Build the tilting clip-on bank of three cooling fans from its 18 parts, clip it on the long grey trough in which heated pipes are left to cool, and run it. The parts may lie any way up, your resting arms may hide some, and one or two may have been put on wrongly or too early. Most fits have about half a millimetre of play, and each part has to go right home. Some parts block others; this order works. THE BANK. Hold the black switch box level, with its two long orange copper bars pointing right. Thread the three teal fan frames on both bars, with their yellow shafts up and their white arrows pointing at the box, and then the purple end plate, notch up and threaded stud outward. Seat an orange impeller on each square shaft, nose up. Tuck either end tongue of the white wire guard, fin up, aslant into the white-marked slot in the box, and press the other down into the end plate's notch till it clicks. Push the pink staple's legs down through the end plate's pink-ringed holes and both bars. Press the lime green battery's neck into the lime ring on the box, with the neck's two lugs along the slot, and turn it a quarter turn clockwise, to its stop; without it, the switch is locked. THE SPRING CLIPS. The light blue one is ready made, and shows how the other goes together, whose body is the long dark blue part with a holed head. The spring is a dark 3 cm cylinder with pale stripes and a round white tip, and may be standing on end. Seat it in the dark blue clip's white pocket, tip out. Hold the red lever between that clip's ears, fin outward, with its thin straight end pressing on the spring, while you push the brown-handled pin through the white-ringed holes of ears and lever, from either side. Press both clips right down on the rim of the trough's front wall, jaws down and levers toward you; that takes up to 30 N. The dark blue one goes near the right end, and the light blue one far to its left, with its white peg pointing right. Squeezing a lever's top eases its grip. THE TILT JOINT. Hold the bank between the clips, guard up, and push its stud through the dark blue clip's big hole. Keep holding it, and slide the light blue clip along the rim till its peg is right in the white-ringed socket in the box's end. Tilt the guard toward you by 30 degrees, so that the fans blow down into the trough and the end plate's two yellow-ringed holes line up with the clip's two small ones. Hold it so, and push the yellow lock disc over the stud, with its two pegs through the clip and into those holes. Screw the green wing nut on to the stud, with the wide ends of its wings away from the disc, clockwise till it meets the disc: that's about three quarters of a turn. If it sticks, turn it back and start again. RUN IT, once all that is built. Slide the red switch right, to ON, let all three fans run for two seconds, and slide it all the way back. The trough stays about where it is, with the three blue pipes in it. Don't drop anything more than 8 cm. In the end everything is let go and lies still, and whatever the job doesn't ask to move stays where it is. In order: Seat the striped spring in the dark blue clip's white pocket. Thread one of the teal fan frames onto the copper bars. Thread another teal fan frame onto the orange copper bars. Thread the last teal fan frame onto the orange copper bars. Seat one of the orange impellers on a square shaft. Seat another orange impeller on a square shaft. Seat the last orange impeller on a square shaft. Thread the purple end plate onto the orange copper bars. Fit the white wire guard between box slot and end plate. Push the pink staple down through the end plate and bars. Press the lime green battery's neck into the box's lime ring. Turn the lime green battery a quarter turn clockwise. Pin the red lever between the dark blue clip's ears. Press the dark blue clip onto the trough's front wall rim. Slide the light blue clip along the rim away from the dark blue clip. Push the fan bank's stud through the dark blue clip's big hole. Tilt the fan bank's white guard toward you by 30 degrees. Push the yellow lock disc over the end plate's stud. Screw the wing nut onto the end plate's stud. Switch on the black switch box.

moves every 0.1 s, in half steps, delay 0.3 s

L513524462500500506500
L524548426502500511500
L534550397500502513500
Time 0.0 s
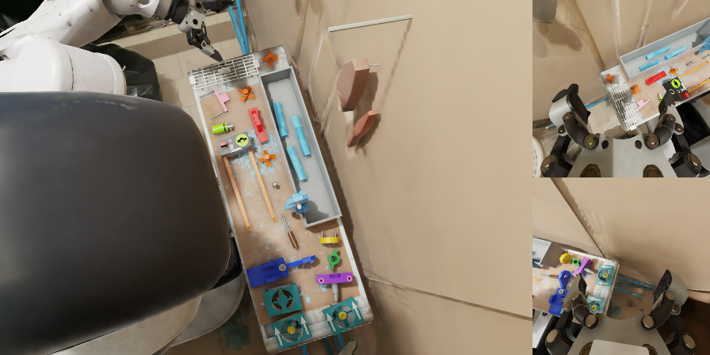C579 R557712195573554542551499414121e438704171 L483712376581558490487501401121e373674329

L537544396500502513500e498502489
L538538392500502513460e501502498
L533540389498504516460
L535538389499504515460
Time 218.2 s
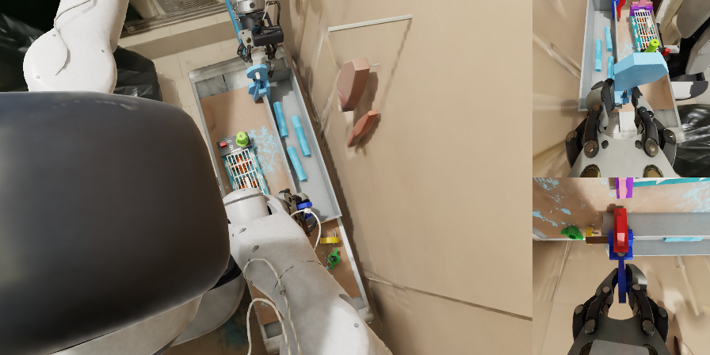C579 R523728276544588518469496595011e522614221 L500735358517551416403494476029e441649381

R496508494
R496508494
R496508494
R496508494
R496508494
R496506494
R496502494
R496502494499500504514
R496504494499500504513
R496502494499500502511
R497502497
R497502497
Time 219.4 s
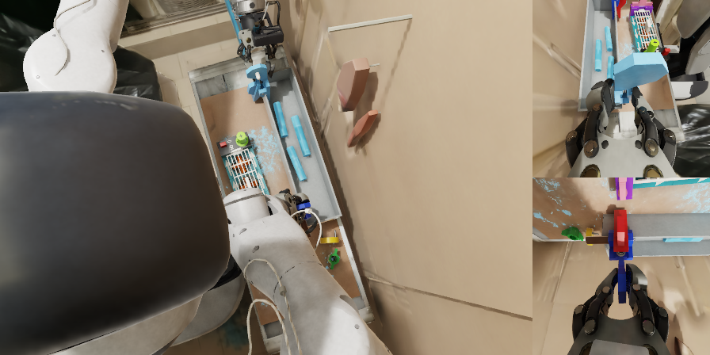C579 R523728276543589518469496595021e522613221 L500735358517551416403494476029e441649381

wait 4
R480458491
R459416484
R456418512515520512500
R460444535529542525500
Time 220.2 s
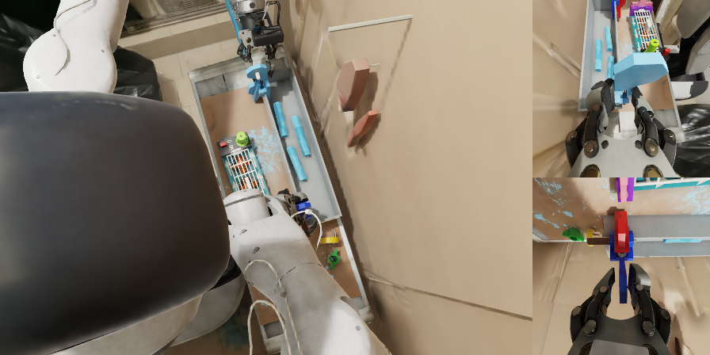C579 R522727275542589517469497595023e522612219 L500735358517551416403494476029e441649381

R461476544535552533500
R461494544532556537500e533546471
R458510540526556541500e537566479
R456518542525556543500
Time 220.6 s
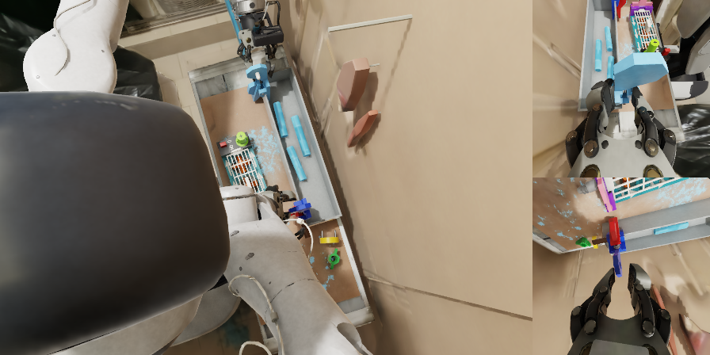C579 R512715278533592521496479598023e522608213 L500735358517551416403494476029e441649381

R456526540523558542500
R456532540519558543500
R456542540514558545500
R454548541511558546500e517606495
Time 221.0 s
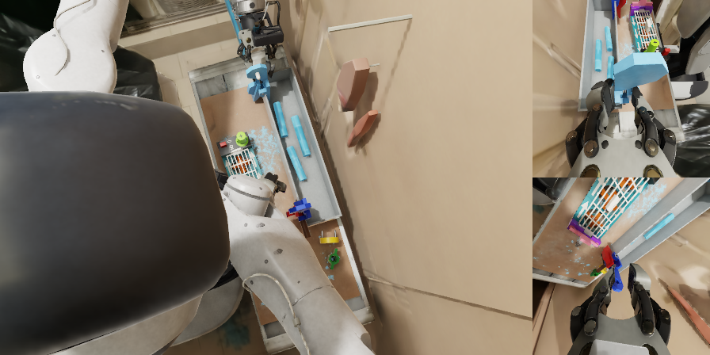C579 R503718286515595529544468584023e528620210 L500735358517551416403494476029e441649381

R454566539509556548500e510622495
R453580537506556549500
R465584526502542537500
R475580517500526523500
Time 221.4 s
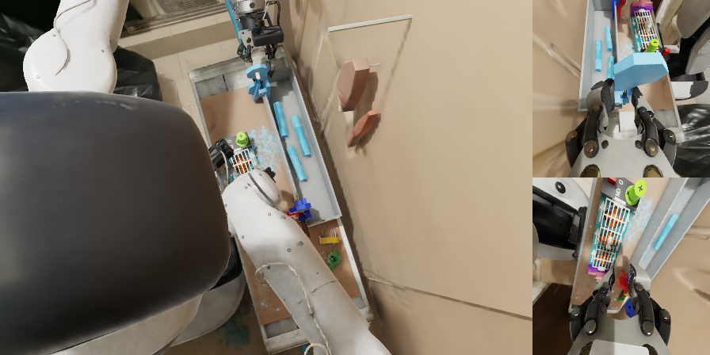C579 R495728294498594534582482555023e531638209 L500735358517551416403494476029e441649381

R487566508500514513500
R490554503499506508500e489550500
R497528503e492532499
R496510501
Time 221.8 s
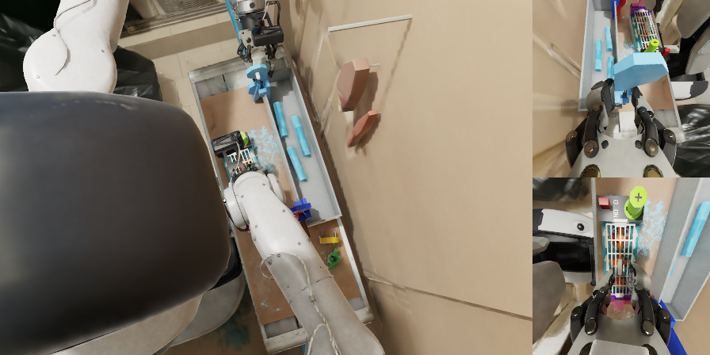C579 R490742298489592537593497536023e530653209 L500735358517551416403494476029e441649381

hold
hold
hold
hold
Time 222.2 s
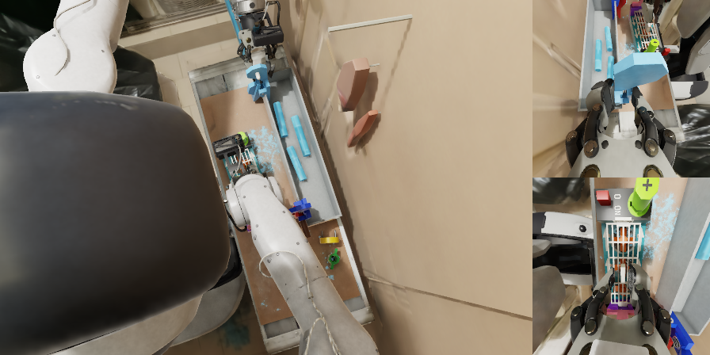C579 R489747298487592537594500534023e529659209 L500735358517551416403494476029e441649381

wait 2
R504510499499502497500
R504516499
R501520496
R499516496
R499514497
R498512499
R496514499
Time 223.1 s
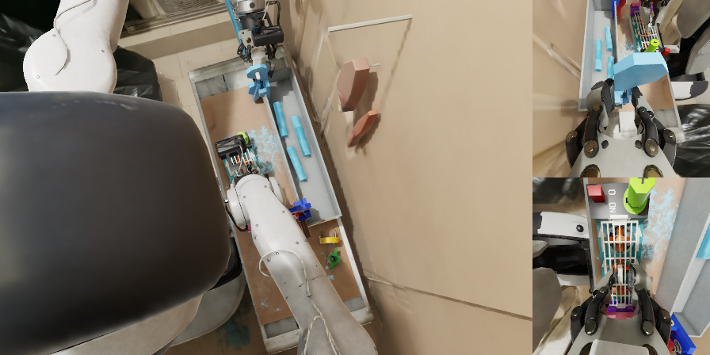C579 R490750298488592537594499533023e529660210 L500735358517551416403494476029e441649381

R496514501
R496512499
R496506499500500500476
R496502499500500500476
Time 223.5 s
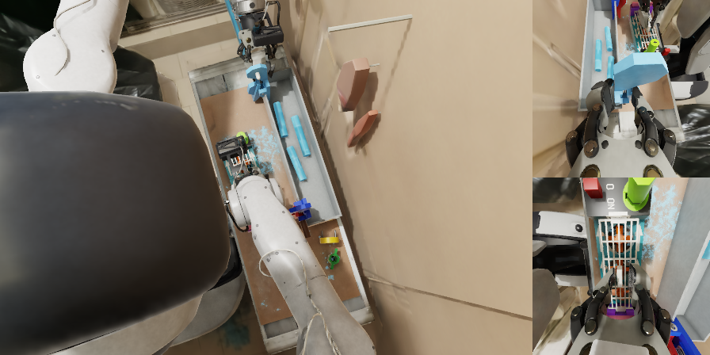C579 R490752298488592537594499533023e528661210 L500735358517551416403494476029e441649381

R498502499501500498488
R498502499501498498491
R498500499500498500491
R498500499500500500491
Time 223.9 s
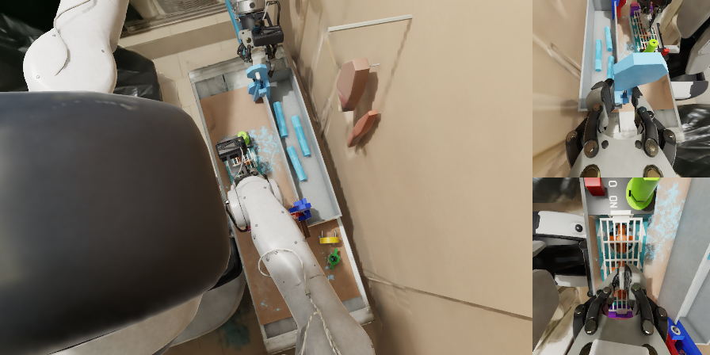C579 R490753298489592537595498532009e528661210 L500735358517551416403494476029e441649381

hold
hold
hold
hold
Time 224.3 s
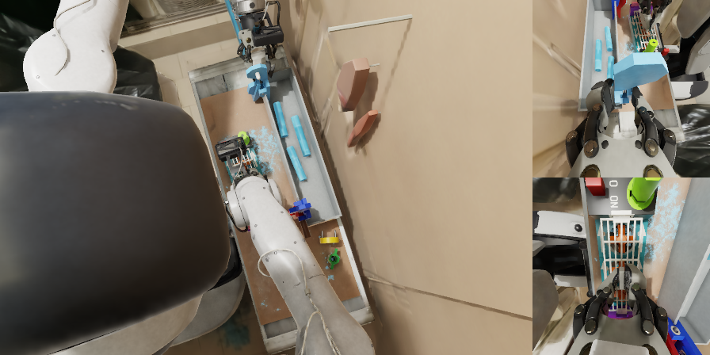C579 R490753298489592537594498533009e528661210 L500735358517551416403494476029e441649381

R498486499
R498470499
R478434515
R459404539504504501491
R472392562506504500491
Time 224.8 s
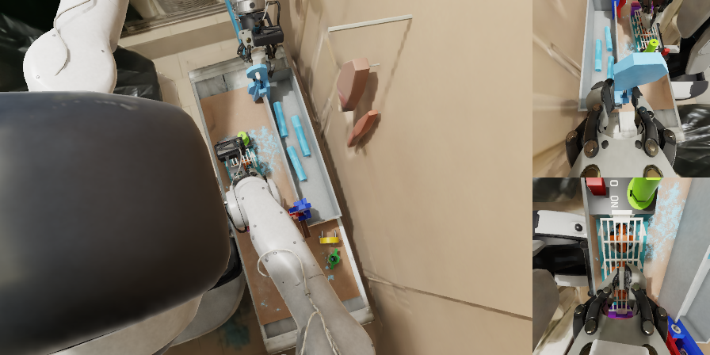C579 R489752296488593535594499533009e528660211 L500735358517551416403494476029e441649381

R501398570e495482532
R547412572504504499491e497484520
R567424568504506501491
R569438552503506499491
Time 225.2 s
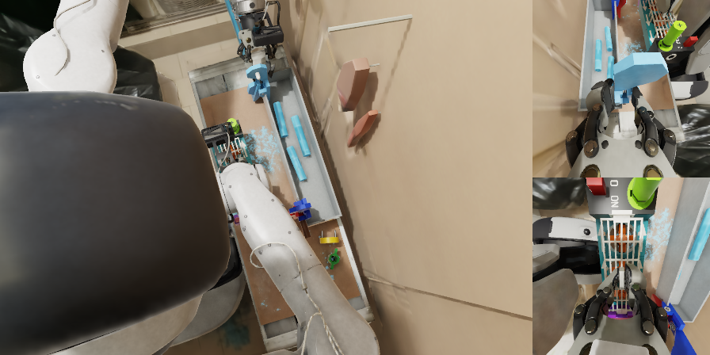C579 R485734304490593535595499531009e528655215 L500735358517551416403494476029e441649381

R559446544505504498491
R542456532
R538460526
R535474521e499502504
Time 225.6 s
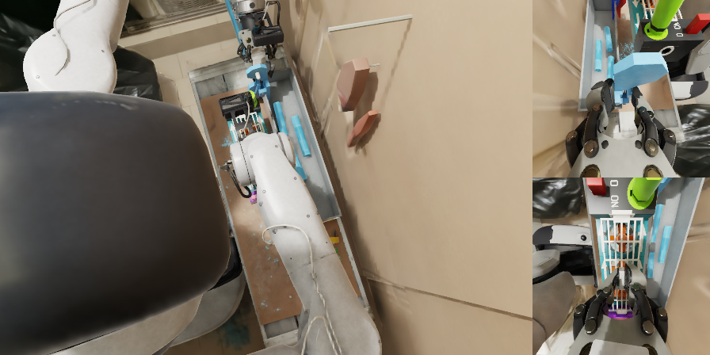C579 R496722314490593536596499529009e528651218 L500735358517551416403494476029e441649381

R538484520e497508501
R536492517
R536492517
R523492512
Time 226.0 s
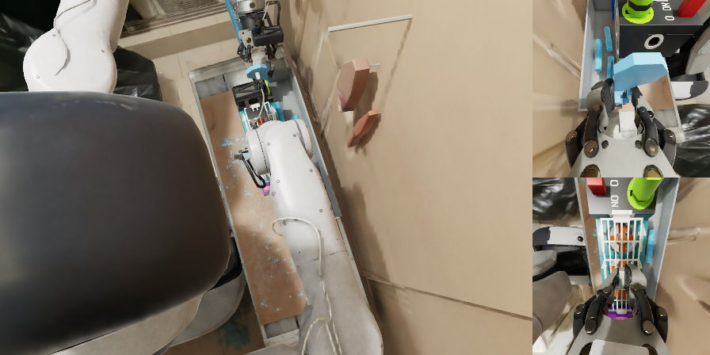C579 R503718317491592537596498529009e528650219 L500735358517551416403494476029e441649381

R509490510
R502490507
R502490507
R502490507
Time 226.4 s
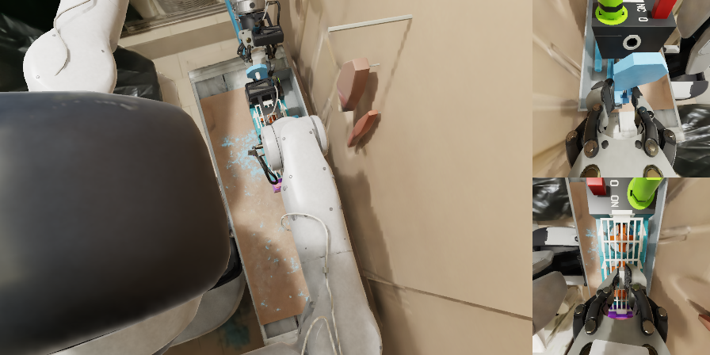C579 R508719319491593537596499528009e528650219 L500735358517551416403494476029e441649381

R502490507
R501494504
R501496503
hold
hold
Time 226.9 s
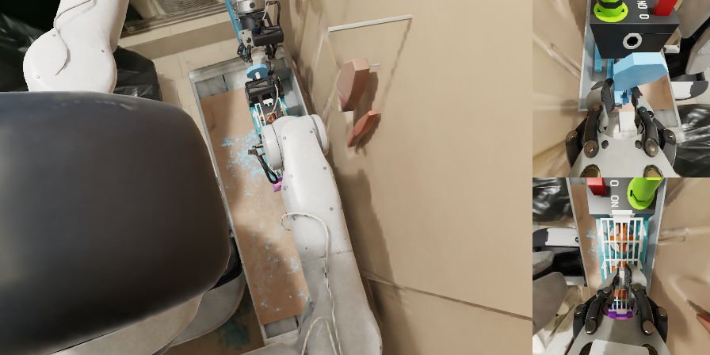C579 R508718319491592537596499528009e528650219 L500735358517551416403494476029e441649381

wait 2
R499500497
R500500494
R499498491
R499498491501498498491
R501500492
R504502489
R503502491
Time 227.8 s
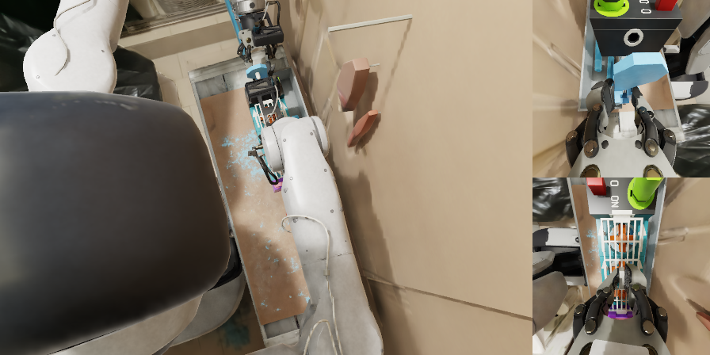C579 R508717318491592538596498529009e528650218 L500735358517551416403494476029e441649381

R499502496
hold
hold
hold
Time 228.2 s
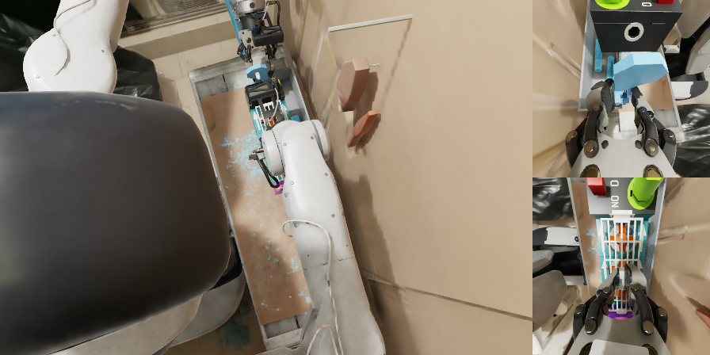C579 R509717317491592538596498529009e529650217 L500735358517551416403494476029e441649381

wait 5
R501502498
R501504496
R501504496
hold
hold
hold
R501500498
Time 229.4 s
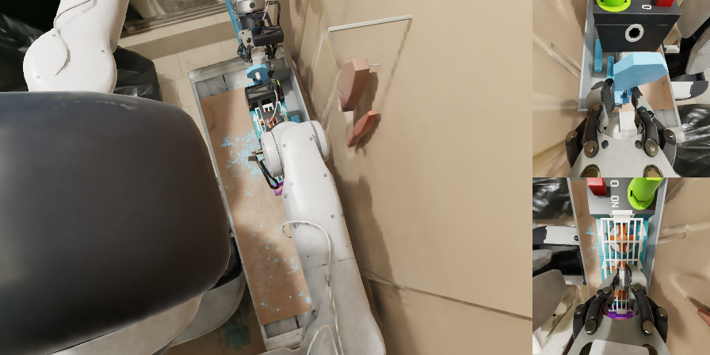C579 R509718316491592538596497529009e529650216 L500735358517551416403494476029e441649381

R500500494
R501500492
R503500492
R504500495
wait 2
